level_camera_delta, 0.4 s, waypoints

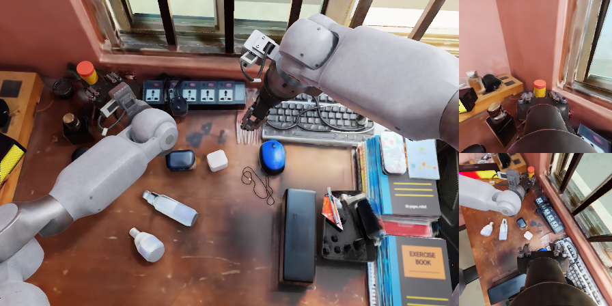R 45 786 418, -26 95 14, 47 0 88, 67. L -358 891 589, -66 30 69, 72 0 69, 39. Camera 989, 0 92 39, 100 0 0

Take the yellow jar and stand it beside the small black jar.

R500500500500500500501 L483506496500494499486
